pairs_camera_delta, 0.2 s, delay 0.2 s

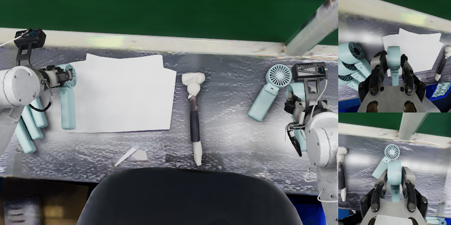R 330 -46 928, -1 -48 88, 100 -7 -2, 34. L -284 -101 964, 21 -23 95, 97 -10 -23, 34. Camera 1029, 0 -17 -99

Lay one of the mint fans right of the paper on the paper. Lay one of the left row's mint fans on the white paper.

R: position x=-53 y=-14 z=+2 rotation rx=+0.4 ry=+1.5 rz=+0.6 grip=-34 | L: position x=+22 y=-8 z=+3 rotation rx=+0.4 ry=+7.5 rz=+1.2 grip=-34
